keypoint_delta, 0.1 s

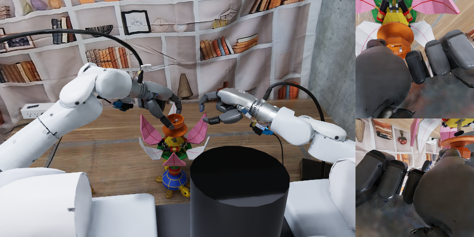R 77 518 725, -72 68 13, 23 41 -88, 23, tips -31 -155 226, -28 -184 226, -7 -148 128, 12 -151 122, 32 -151 116. L -17 528 709, 26 96 -6, 23 0 97, 51, tips -47 139 233, -48 202 233, -12 147 136, 10 150 133, 29 151 125. Camera 813, 0 59 81, 100 0 0

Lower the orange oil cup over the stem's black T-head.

R500500500499498504501502496t500500500i500501500 L498508500489501455510500544i500500500r500500500
